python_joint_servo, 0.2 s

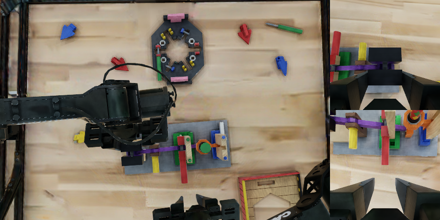R joints 30 135 127 -84 20 -65, -170 -39 121, 31 14 -94, 11 -99 -11, 33. L joints 7 110 82 -64 30 -87, -47 103 111, -51 -4 -86, -7 100 0, 50. Camera 3 -4 870, 5 3 -100, 0 -100 -3
right.servo_j([0.522, 2.352, 2.214, -1.468, 0.354, -1.129])
right.gripper.move(0.033)
left.servo_j([0.118, 1.926, 1.432, -1.114, 0.526, -1.520])
left.gripper.move(0.050)

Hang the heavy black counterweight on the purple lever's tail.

right.servo_j([0.524, 2.334, 2.194, -1.461, 0.353, -1.130])
left.servo_j([0.118, 1.927, 1.420, -1.098, 0.526, -1.521])
left.gripper.move(0.007)
